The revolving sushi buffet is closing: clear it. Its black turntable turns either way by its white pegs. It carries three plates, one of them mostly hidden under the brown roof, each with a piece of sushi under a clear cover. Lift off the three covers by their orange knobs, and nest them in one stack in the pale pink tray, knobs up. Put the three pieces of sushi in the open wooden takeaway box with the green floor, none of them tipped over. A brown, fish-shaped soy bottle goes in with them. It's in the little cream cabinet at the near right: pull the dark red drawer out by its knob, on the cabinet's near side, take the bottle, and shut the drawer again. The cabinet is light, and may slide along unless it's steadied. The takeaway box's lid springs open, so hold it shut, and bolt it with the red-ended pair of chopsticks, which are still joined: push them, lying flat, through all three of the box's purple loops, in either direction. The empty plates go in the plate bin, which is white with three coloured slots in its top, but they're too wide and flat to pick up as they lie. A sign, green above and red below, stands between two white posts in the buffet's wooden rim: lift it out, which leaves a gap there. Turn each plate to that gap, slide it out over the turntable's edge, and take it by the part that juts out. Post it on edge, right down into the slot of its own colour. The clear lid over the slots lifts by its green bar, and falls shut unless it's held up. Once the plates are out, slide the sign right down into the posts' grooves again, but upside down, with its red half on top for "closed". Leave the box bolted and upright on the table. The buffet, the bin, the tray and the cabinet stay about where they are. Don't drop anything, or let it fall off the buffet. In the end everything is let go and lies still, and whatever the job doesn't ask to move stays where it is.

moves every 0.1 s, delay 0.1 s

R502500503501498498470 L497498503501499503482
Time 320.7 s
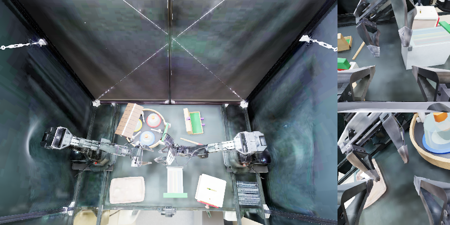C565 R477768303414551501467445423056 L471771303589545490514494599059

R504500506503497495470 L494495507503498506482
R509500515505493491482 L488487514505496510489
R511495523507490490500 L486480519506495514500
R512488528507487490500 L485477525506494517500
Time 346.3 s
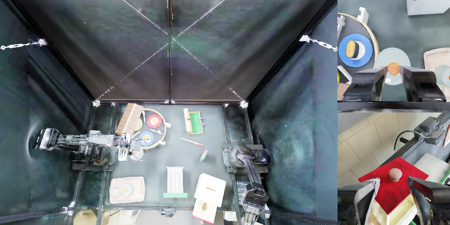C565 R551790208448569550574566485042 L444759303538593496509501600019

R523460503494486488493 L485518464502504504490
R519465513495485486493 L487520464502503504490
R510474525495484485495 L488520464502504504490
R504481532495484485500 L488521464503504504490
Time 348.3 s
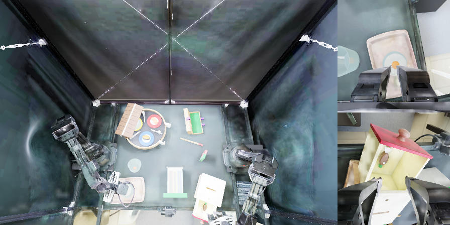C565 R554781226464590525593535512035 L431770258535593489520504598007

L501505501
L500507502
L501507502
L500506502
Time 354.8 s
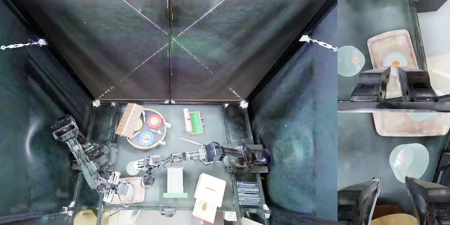C565 R452788291458591498590542508035 L431771258534593491519502598007

R495504499
R496502499
R496501501
R497500500
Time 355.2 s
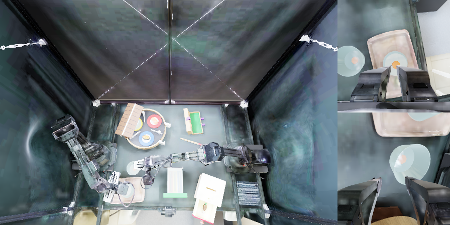C565 R452789291458591498590542508035 L431771258534593491519502598007

R497500500
R497501500
R497501500
R498500500
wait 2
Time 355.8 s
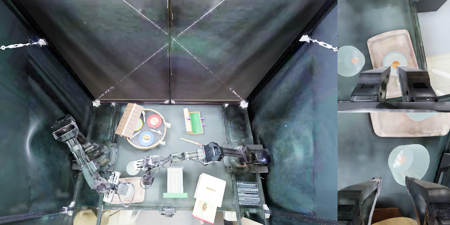C565 R451789291457590498590543507035 L431771258534593491519502598007

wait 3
R499503499500499501500
R497506499
R496512498
R497517498
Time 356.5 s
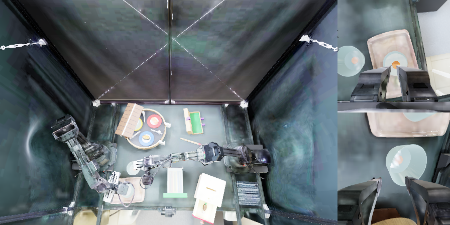C565 R450791291456590497589544508035 L431771258534593491519502598007

R495514498
R497508498
R497506498
R497506498499499500500
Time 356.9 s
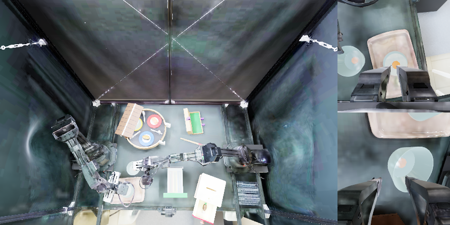C565 R449795291456590497590544508035 L431771258534593491519502598007

R496508498
R496508498
R497506499
R497506500
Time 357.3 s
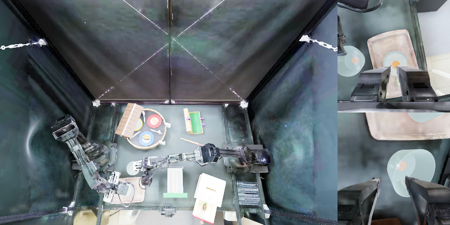C565 R448797290457590496590544508035 L431771258534593491520502598007

R498502500
hold
hold
hold
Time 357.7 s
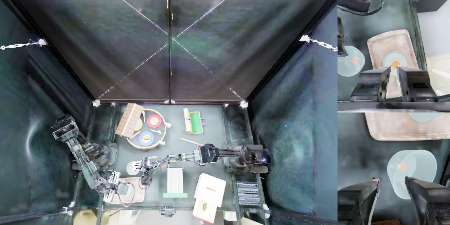C565 R447798290456590496590544508035 L431771258534593491520502598007

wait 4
R499500499
R499502499
R499502499500500500466
R500504500500500500466
R500502499500500500480
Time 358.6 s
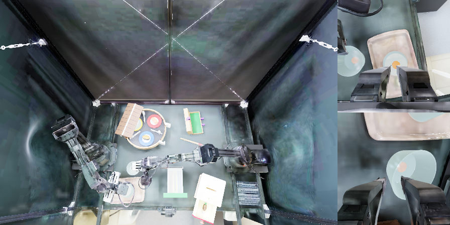C565 R447798290456590496589544508003 L431771258534594491519502598007

hold
R501502499
hold
R501499499 L501500500499499500500
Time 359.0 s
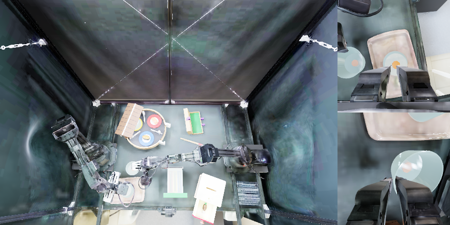C565 R447798290456590496589544508002 L431771258534593491519503598007

R500495500 L501499500498499500500
R501487499 L503496502494496500540
R501478499500500501499 L505492504490493500540
R505469501500500506499 L508488506485489500529
R509461500499500511499 L509485506482488500509
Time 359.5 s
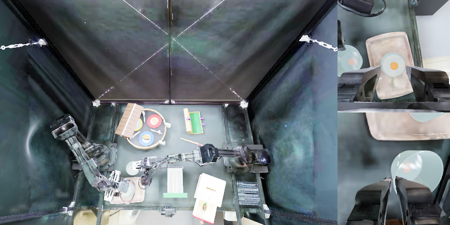C565 R448797290457590496590543508002 L432769259535592484512513598048

R516454501498500519499 L509484507481487499500
R522454502497500523499 L510483506480487498500
R527457502497500525499 L510484506480488497500
R528460502497500526499 L511484506480487496500
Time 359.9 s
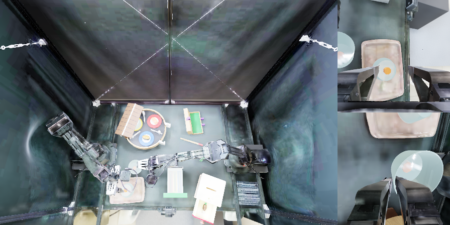C565 R454785291438578494578562507002 L435763261541586468498536593049

R530463502497500526499 L511484506480487495500
R531465502497500525499 L510483505480488495500
R531467503498500525499 L511483506480488494500
R532467502497500526499 L512483507481488493500
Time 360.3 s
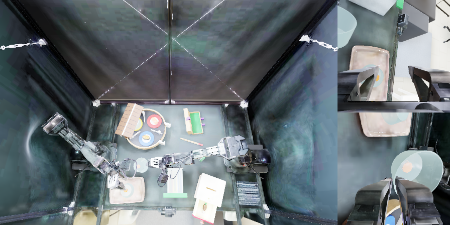C565 R465774292416553492553585505002 L440756264553572455486560579049

R533470502498500525499 L512483507481488492500
R533472502498500525499 L512484508481488491500
R534473501497500525499 L514486510482487490500
R535475501497500525499 L515488511483486490500
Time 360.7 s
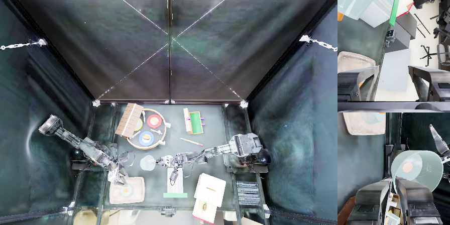C565 R475765293405529492529596503002 L443751266565557450483576563049

R535474500497500525499 L516491513483486491500
R535475501497500524499 L516490514483486490500
R534474500498500524499 L518492517484485490500
R534474499498500524499 L518492517484485490500
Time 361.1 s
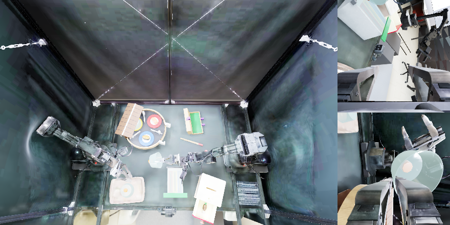C565 R487754295400496493496600500002 L449747272581536453484590541049

R532474498498499522499 L518491518485484490500
R531475498498499519499 L519491519485483490500
R525481498499499512499 L520492520487482491500
R520485498499499508499 L520493520488481492500
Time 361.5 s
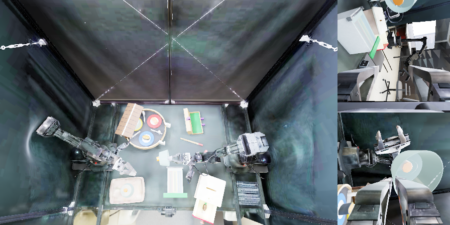C565 R495745296403475493475597499002 L456742279593516467490597521049

R513494496500499503499 L519495519489481493500
R508499496 L520495520490480493500
R504503496 L521495521493479494500
R503504496 L520494520494479495500
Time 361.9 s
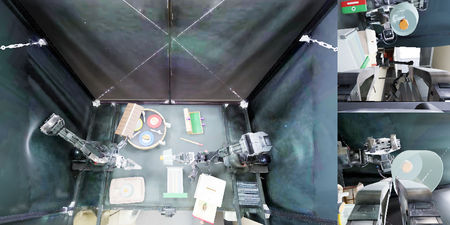C565 R497743296404473494473596499002 L461740285599506486495600508049

R503504496 L523491518496481495500
R502503496 L526489517498483495500
R501502497 L529492512499489497500
L528494509500493499500
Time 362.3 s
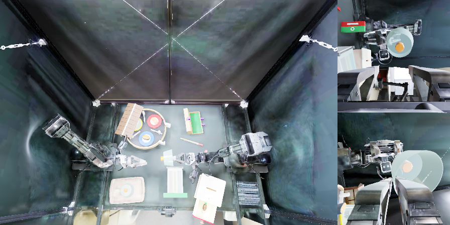C565 R498744295404473493473596499002 L469738291600502505498600503049

L526496507500496499500
L518497503
L515497501
L514496500
